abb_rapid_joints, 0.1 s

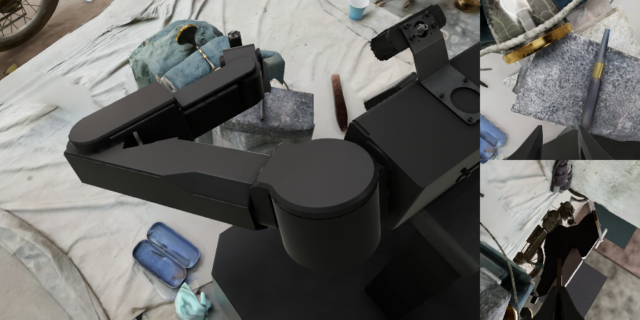R joints -27 10 90 -131 56 60 57, 203 119 382, 67 66 -34, -12 54 83, 3. L joints 67 -28 -88 120 78 66 -64, 376 44 385, 22 -23 -95, -43 -89 11, 27. Camera -128 414 1155, 42 -30 -86, -58 -82 0
T_ROB_R: MoveAbsJ [-27.4,10.1,89.8,-130.6,55.6,60.3,57.5], vmax, fine, tool0;
T_ROB_R: g_MoveTo 3.0;
T_ROB_L: MoveAbsJ [66.8,-27.7,-88.1,120.1,78.2,65.6,-64.2], vmax, fine, tool0;
T_ROB_L: g_MoveTo 27.2;

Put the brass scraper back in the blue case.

T_ROB_R: MoveAbsJ [-27.6,10.1,89.9,-130.2,55.9,59.8,57.3], vmax, fine, tool0;
T_ROB_R: g_MoveTo 0.0;
T_ROB_L: MoveAbsJ [61.3,-38.3,-75.5,124.4,85.6,66.6,-64.1], vmax, fine, tool0;
T_ROB_L: g_MoveTo 68.3;
